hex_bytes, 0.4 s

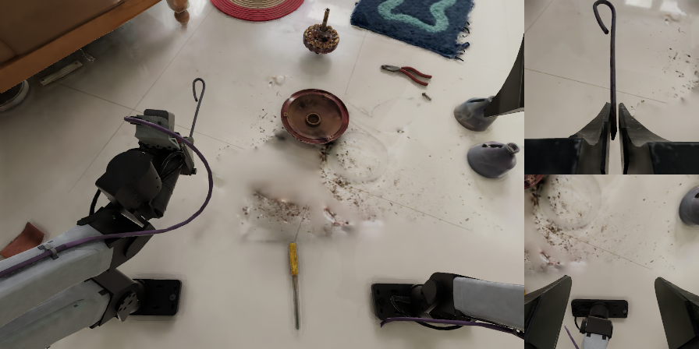R 380 275 228, 0 88 47, 100 1 -1, 87. L -175 448 284, 13 17 98, 99 -2 -13, 8. Camera 580, -1 91 41, 100 1 0

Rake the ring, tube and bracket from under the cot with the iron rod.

80080080080080080000088E2E98DFAF08D87A6FFF
